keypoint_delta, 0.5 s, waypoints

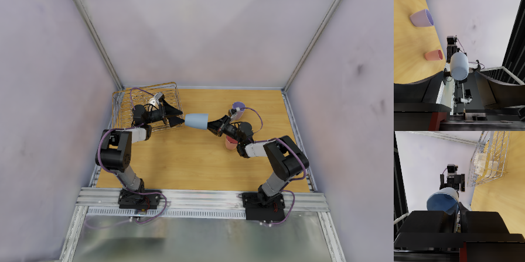R 47 741 486, -83 -7 55, 2 99 15, 4. L -78 703 508, 96 -7 26, -3 -99 -16, 86. Camera 945, 0 86 52, 100 0 0

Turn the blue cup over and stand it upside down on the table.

R500498500500502500500494499 L524499496500495498500503500
